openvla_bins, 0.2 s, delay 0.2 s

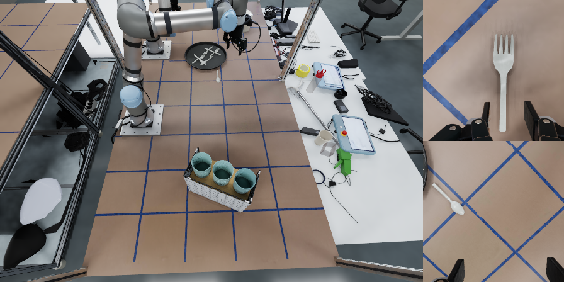R 133 -535 1089, 0 47 88, 74 59 -31, 88. L -348 -1241 1787, 0 48 88, 76 57 -31, 40. Camera 1022, 0 -48 -88

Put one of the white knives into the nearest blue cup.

127 98 175 128 107 90 255 128 128 128 128 128 128 115
